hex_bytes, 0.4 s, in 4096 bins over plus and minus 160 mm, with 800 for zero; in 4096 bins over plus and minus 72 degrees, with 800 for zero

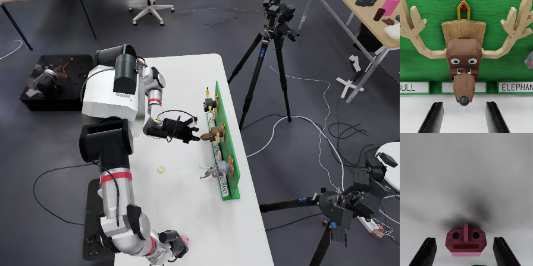R -91 1251 248, 31 92 25, -62 0 78, 67. L -20 1073 737, 85 51 10, 13 -2 -99, 48. Camera 1285, 0 82 57, 100 0 0

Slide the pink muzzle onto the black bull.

7FB7FE8A38008008004458008008008008008006FE
